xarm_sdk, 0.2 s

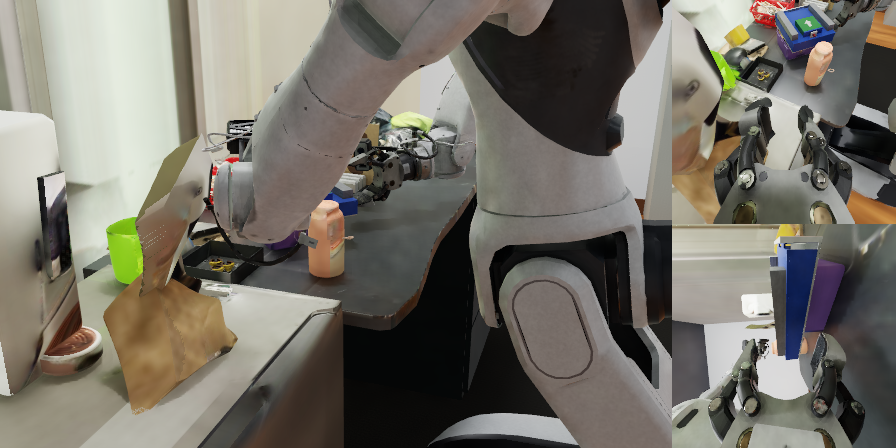R 362 -196 93, 63 77 -12, -8 -10 -99, 78. L 309 258 180, 43 -80 -42, -88 -47 -1, 34. Camera -169 1136 543, 36 -86 -35, -92 -39 -1
right.set_servo_cartesian([362.4, -196.1, 92.8, -97.1, 0.0, -39.2])
right.set_gripper_position(555)
left.set_servo_cartesian([309.3, 258.2, 180.4, -179.3, -65.0, -62.5])
left.set_gripper_position(238)

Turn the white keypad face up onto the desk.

right.set_servo_cartesian([365.3, -195.8, 85.1, -94.2, 0.2, -39.8])
right.set_gripper_position(550)
left.set_servo_cartesian([309.4, 258.1, 180.6, -179.3, -65.0, -62.5])
left.set_gripper_position(236)
